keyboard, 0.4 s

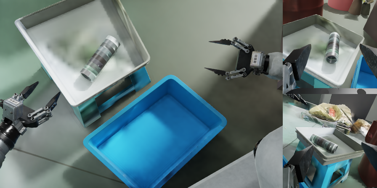R 194 926 398, -98 6 20, 17 -37 92, 75. L -258 922 295, 48 30 82, 88 -17 -45, 74. Camera 1380, 0 96 29, 100 0 0

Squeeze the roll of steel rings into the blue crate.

R> a85 f25 w8 i9 q10 l9 x1 L> d19 f38 w73 k9 e4 j1 x1
